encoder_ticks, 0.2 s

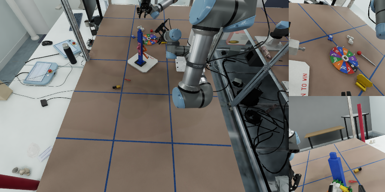R joints 48 -72 100 4 122 38, 449 -150 366, 17 94 -30, 95 -24 -21, 44. L joints -14 -111 -117 -140 -88 -48, 290 -6 258, 25 -76 -60, -66 -59 47, 5. Camera 383 1114 1006, 2 -57 -82, -100 -4 0
2589,1229,3180,2094,3433,2482,44,1884,780,722,460,1045,1501,5

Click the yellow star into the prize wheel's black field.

2539,1185,3304,2129,3333,2419,44,1848,754,688,392,1047,1281,0
